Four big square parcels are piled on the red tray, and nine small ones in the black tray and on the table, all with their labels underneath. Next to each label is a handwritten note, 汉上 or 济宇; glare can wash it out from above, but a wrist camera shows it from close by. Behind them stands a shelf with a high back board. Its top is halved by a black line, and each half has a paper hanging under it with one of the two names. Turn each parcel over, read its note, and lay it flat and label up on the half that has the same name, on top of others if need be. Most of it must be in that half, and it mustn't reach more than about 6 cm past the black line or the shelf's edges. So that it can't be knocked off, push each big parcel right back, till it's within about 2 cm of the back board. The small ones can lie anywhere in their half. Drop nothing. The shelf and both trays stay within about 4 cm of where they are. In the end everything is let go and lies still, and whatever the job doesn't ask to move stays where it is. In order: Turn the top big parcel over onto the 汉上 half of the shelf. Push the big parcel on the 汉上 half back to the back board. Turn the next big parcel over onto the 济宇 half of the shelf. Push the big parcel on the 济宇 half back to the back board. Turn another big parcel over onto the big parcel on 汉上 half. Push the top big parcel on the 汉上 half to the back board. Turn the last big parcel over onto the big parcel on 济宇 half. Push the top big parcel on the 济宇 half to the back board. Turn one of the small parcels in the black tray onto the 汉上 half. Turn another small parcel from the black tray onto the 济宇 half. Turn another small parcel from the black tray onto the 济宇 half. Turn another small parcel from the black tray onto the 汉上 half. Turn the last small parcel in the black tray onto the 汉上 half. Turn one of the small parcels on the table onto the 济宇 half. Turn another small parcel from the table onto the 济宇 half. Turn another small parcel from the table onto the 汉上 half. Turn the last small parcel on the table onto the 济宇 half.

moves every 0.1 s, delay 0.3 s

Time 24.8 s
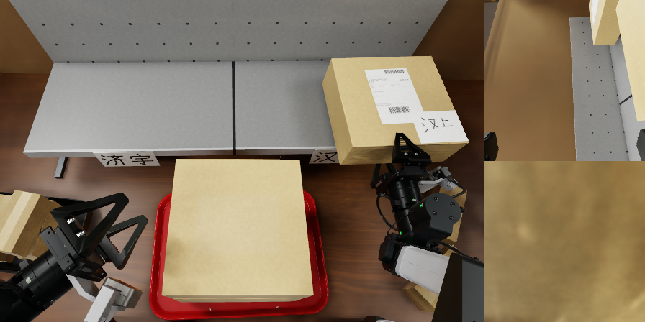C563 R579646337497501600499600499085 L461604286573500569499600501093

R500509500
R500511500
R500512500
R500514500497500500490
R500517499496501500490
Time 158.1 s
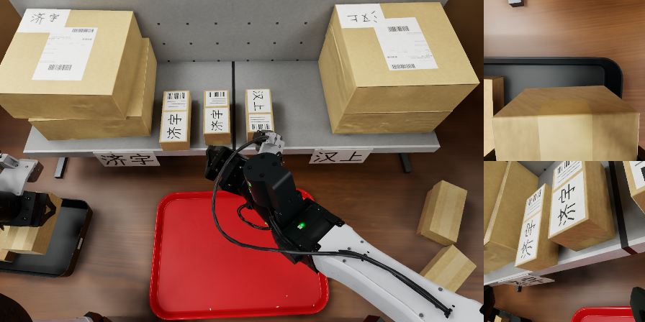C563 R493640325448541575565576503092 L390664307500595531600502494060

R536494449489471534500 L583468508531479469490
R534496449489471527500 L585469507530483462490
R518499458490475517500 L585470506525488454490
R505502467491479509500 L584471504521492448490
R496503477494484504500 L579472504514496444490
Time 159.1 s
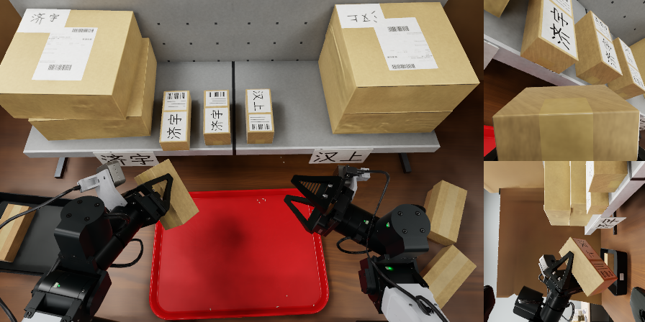C563 R520634305413500550500600499092 L461642314540535585568426498060

R500503498 L543492500488510463490
R500502499 L530490500490508472490
L515492500493504483490
L507491500496502491490
L503490499499501495490
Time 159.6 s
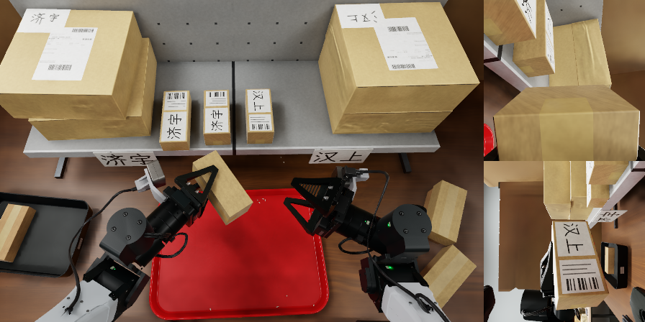C563 R520634304411500547499600498092 L485637315564506577516401495060

L501489500501501497490
L501489500502500498490
L501489500503500498490
L501489501503500499490
L500489501503500499490
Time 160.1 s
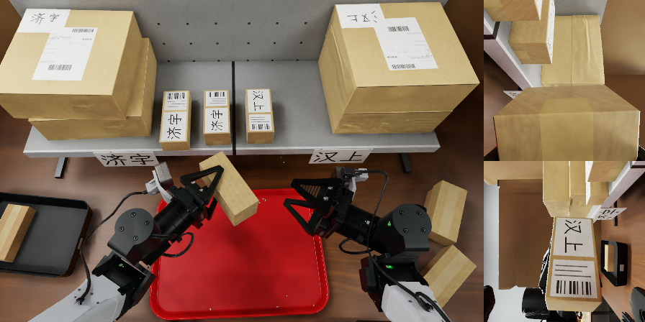C563 R520635304411500545499600497092 L489637315567504574502400504060

L500489501503500499490
L500490501
L500493502
L500494502
L500495502
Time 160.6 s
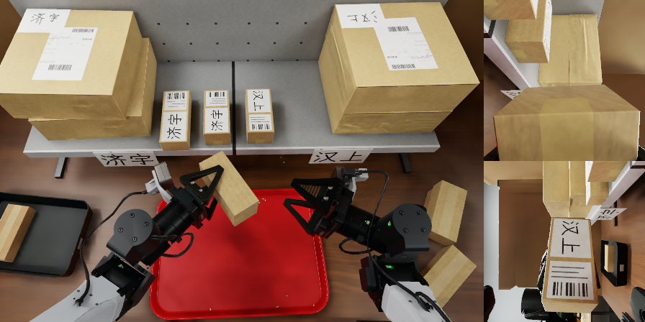C563 R520635304411500545499600497092 L489636314567503574502400503060

L500497501
hold
hold
hold
R490499499
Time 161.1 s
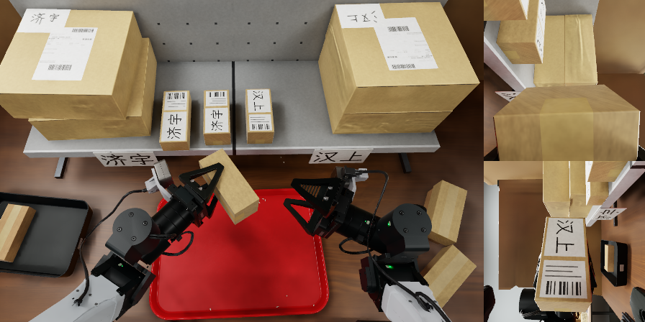C563 R520635304411500545499600497092 L489635315567502574501400502060

R479500498
R460500497499501499500
R449500499498503499500
R449498505500506499500
R455495514502508499500
R466492518503509500500
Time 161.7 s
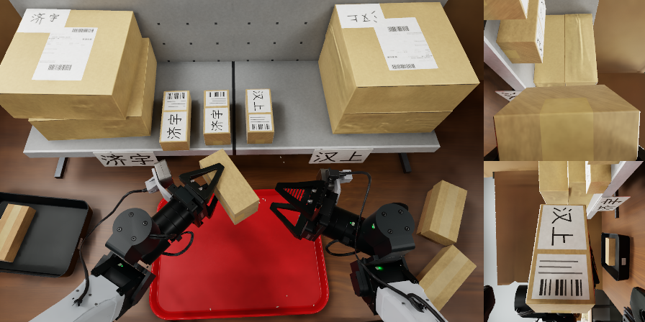C563 R510636301409502541500600495092 L489635315567502574501400502060

R474490517504508500500
R486490513504507500500
R493489510504505501500
R497488507504503501500
R496489505504502501500
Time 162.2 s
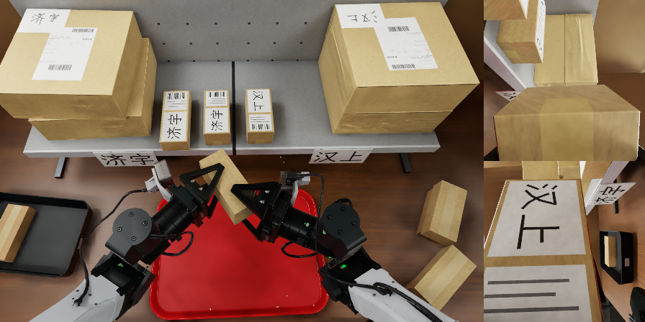C563 R494638302410505543502600492092 L489635315567502574501400501060

R496490503503501501500
R495490502503500501500
R496492502503500500460
R498495501502500500460
R499499500501500500460
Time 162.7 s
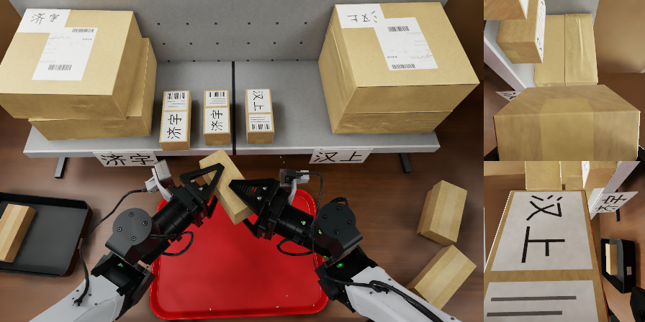C563 R493637304411504546501600494092 L489635315567502574501400501060

R500500500500500500460
R500501500500500499460
R500501500500500500460
R500500500
R500501500
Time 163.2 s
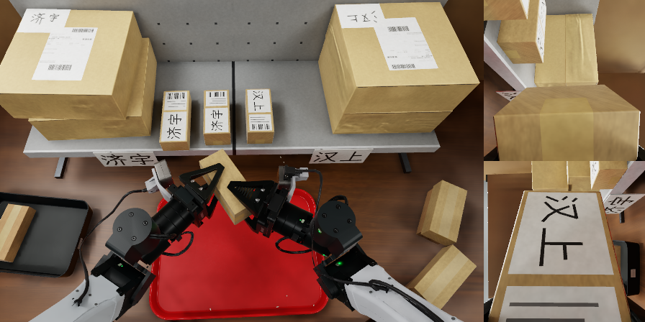C563 R493635304411502546500600496060 L489635315567502574501400502060

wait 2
L500500500500500500534
L500500500500500500534
L500500500500500500527
R500498499
R500498499
R500498499
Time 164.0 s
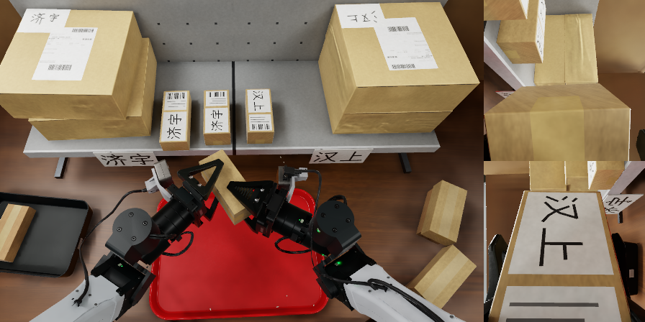C563 R492636305411503546501600495060 L489635315567502574501400501092

R500498499 L495500495
R500498499 L491500490
R501496500501500500490 L477503475500500501500
R502493501501501499490 L463512464498498504500
R508476507504505495490 L453517467499494513500
R513456513509509492490 L452517477502490520500
R520430520517513488490 L447519488503486531500
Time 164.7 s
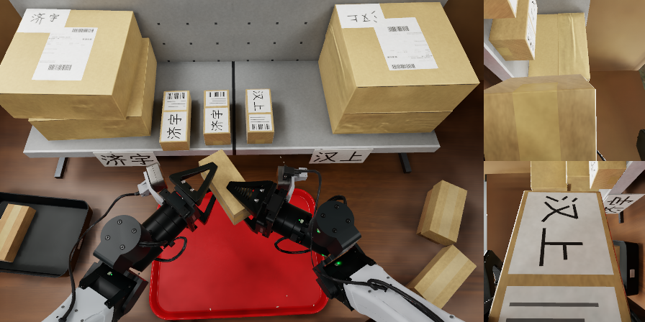C563 R492636304411503546501600495060 L484632310567501574501400500093

R526420527522517484490 L442520493503484539500
R533424534525520477490 L434511496502483545500
R537430537526521472490 L429504497502484549500
R542448540525521465490 L424508497495486551500
R543462542524521461490 L421512495489488552500
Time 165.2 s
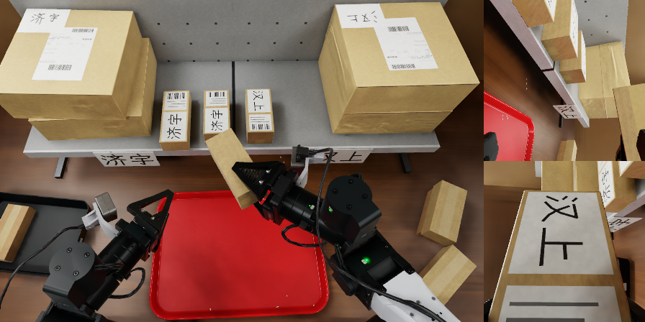C563 R497619309419516556518598499060 L461640301547524585532406509093

R544490544520519456490 L418516495480493550500
R545509543517518453490 L415520494474497547500
R546531541513516452490 L413522492469504541500
R546544539510514451490 L414523490466510536500
R544558535506512453490 L414522489465518529500
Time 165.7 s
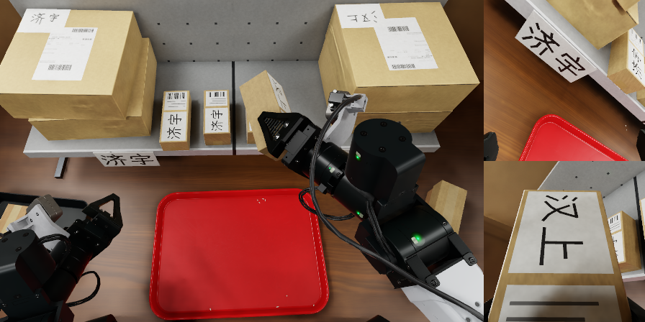C563 R511603323445530578561578513060 L428644300502554584574443535093

R541572531502510455490 L415522488465524524500
R538585526497508458490 L414522487467531517500
R536588522495507461490 L415523486468536512500
R530573522495506470490 L416521487474541508500
R524559521495504477490 L419521487478544504500
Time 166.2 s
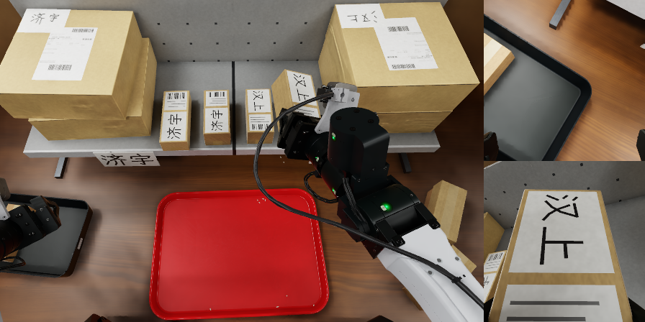C563 R524620337477541588594533509060 L391652298485583553590489542093

R517540524496503486490 L438518488484538501500
R512531525496502491490 L456516491489531501500
R509526526496502495490 L479510492494521501500
R506515529498502498490 L490508493496512501500
R504503524 L498508492497506499500
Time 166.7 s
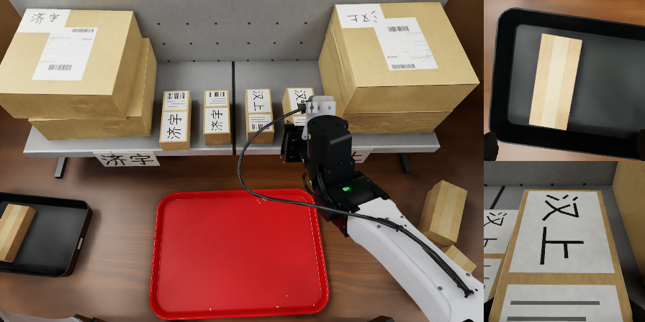C563 R531642347494547588600503505060 L359659295500596529600499501093

R504500517 L500510493496502498500
R503499510 L500510493496500497500
R503499507 L500510493496499497500
R503499506 L500509494497499497500
R503499505 L500505495
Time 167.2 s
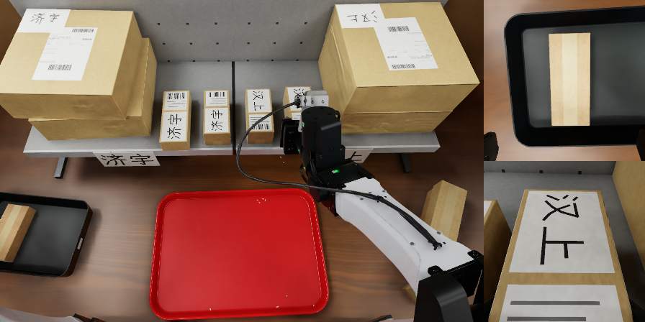C563 R533648355498550587600500503060 L355659295501596528599503486093

R503499505 L501503497
R503500505 L500501499
R502500504
R500500502
hold
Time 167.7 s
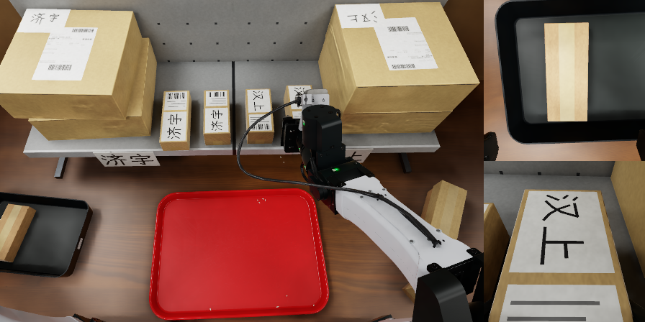C563 R533648356498550587600500502060 L355661293503597525599500487093

hold
hold
hold
hold
R501504500 L501509506
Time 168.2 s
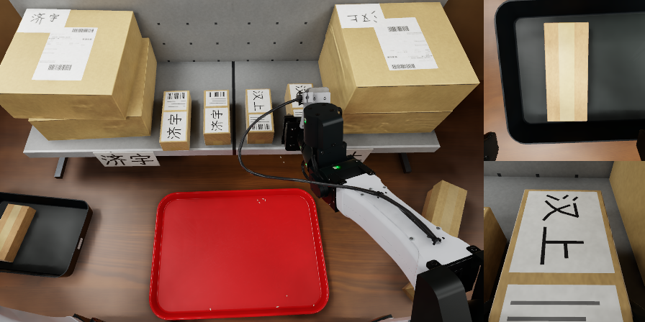C563 R533648356498550587600500502060 L355661293504597525599500487093

R501508500 L502519511
R500515499 L504539521
R500523497 L510557527
R501526494497500499490 L516567531498500496500
R502529491495500498490 L518567529498499495500
R503525490495500498490 L516556521498498496500
R503521491496500498490 L514546515498498496500
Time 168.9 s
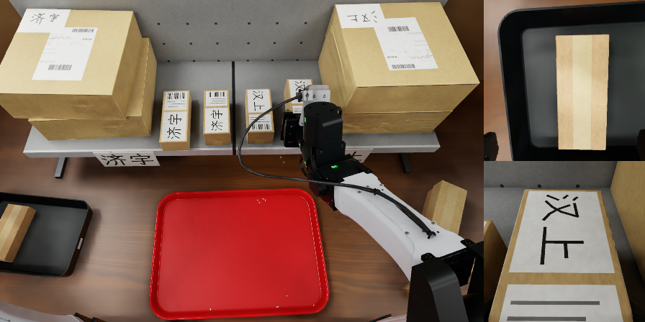C563 R533647359497546589600501502060 L353672300501596527599503486093

R503519491496500498490 L512530508498498497500
R503519490496500498490 L510519505498498498500
R503514484495500498518 L510511503
R503509477495500498518 L510508503
R503492467497500499516 L510508502
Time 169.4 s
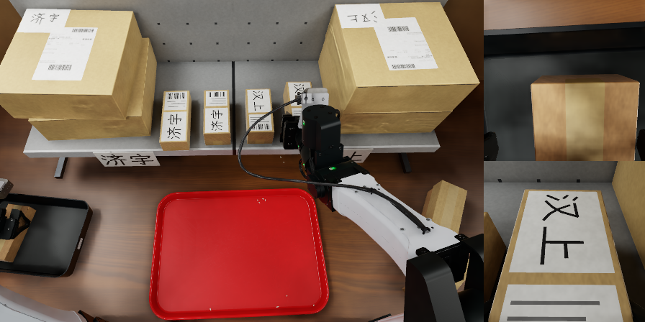C563 R533649359497546589600501502060 L355691307503597526599501487093

R502474458 L510507502
R501469458 L510507502499500498460
R500474463 L508505502499500499460
R502491475 L504503501500500499460
R503503484 L503502500500500499460
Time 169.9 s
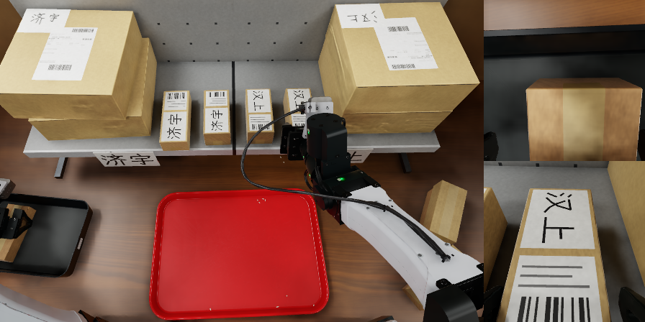C563 R534647350497550587600500503077 L356692307503597525599500487083

R503510489498502499500 L503502500500500499460
R503511490497502499500 L503502500500500499460
R502508490498502499500 L503502500
R502506491 L503502500
R502505493 L503502500
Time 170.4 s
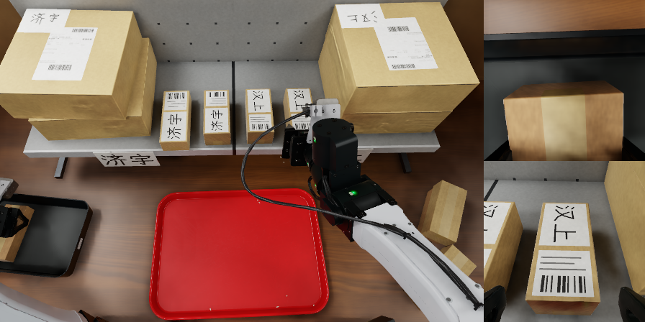C563 R534640344496548588600501504077 L357693308503597525599500488057

R502503496 L503502500
R501502498 L503502500
L503502500
L503502500
L503502500
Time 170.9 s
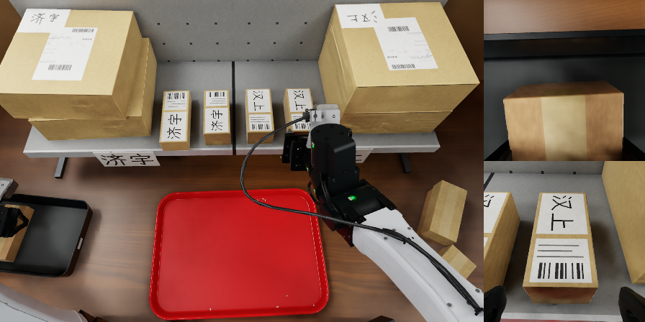C563 R534642342498549587600500502077 L357693308503597525599500488057

R496498488500497505516 L500497501
R492497476500495511516 L497492502
R486493462500492527508 L495475503
R479490455500489540500 L491458506
R476492456497487550500 L487435509503501504490
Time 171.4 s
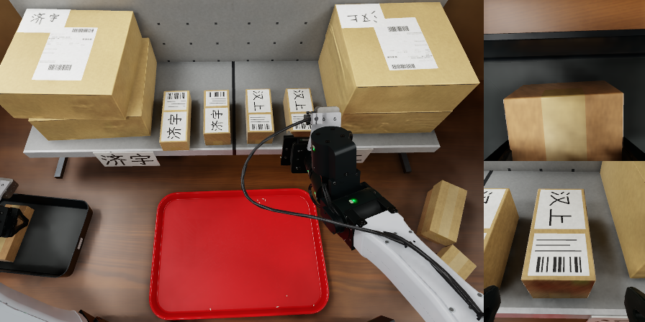C563 R535642340498549587600502502088 L357693308503597525599500488057

R476492461495486555500 L486419510504501506490
R477495465490484557500 L503420510508495509490
R475497465487481557500 L516423512512489512490
R474496464483477556500 L546438509516480510490
R475496462480473554500 L565455507519474507490
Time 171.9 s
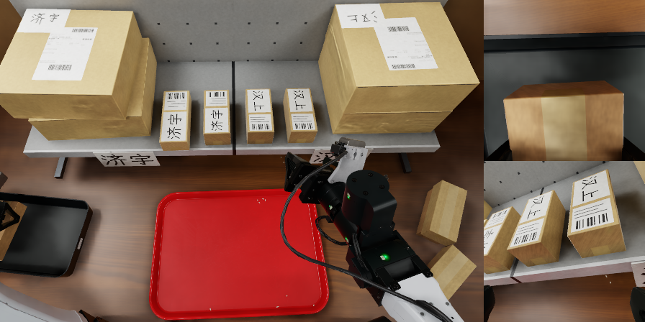C563 R531638323467536587586550512092 L359680307510598520599492489057

R476496460476467550500 L580465504522471500490
R476497458473463546500 L583467503525470495490
R478501462473463535500 L581467503528472490490
R481506466473466525500 L581468504529475485490
R487507475479476515500 L581470504530480478490
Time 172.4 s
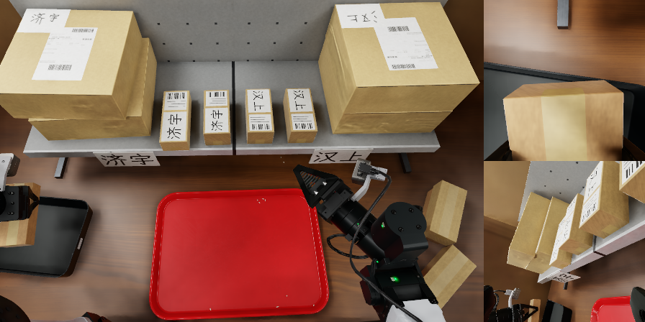C563 R526634313432508573531593518092 L382662311492591541599505509057

R492504482487484508500 L581471504530484473490
R496503489493491504500 L581472503527489467490
R499503495496494501500 L582472503525493462490
R500504497498496500500 L582473503521498456490
R501503498499497500500 L582474502517501452490
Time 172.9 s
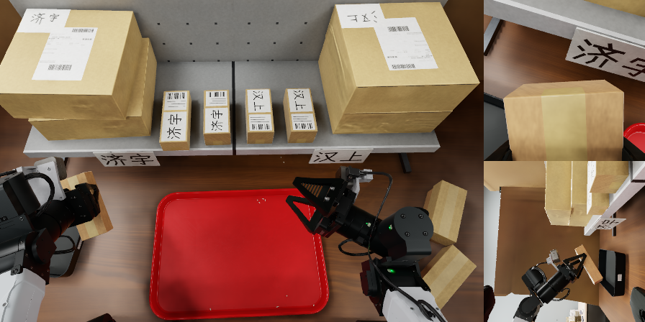C563 R521634304413500550500600501092 L419653313497569572595478524057

L580476501511505448490
L580477500506508446490
L575480499499510447490
L572483499494512448490
L562489500489512454490
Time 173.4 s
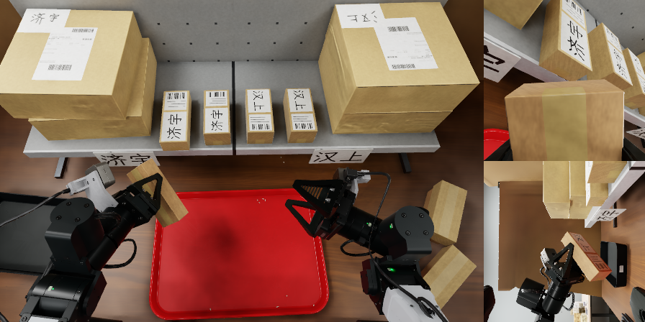C563 R521635303411501546499600498092 L456642315536534587568427501057

L555490500487512459490
L534493500489508471490
L518494501492504482490
L505493502495501490490
L501491501499500494490
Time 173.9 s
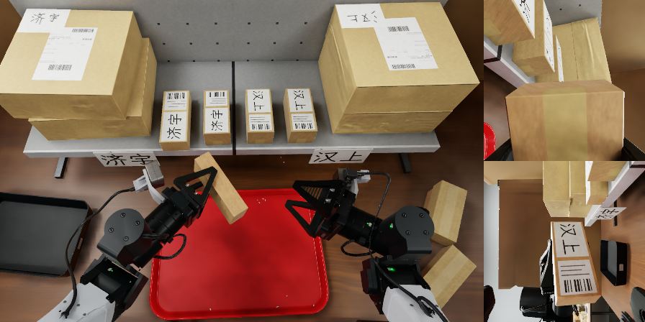C563 R521635303411500546499600498092 L486636314566506575513401496057

L499489501501499497490
L499489501502499498490
L499489502503499499490
L499490502503499499490
L499490502503499499490
